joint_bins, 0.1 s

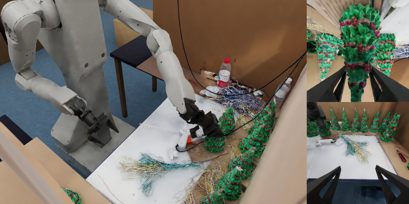R joints 31 -3 -3 125 -3 -27 1, 443 -244 112, 92 1 -39, 1 -100 1, 90. L joints 63 9 -80 -46 -76 3 69, 844 74 124, 63 46 -63, -60 80 -2, 53. Torso joints -275. Base. Camera 958 -627 930, -41 59 -70, 82 58 0

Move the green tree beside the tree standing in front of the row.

128 128 128 128 128 128 128 253 128 128 128 128 128 129 128 130 128 128 128 128
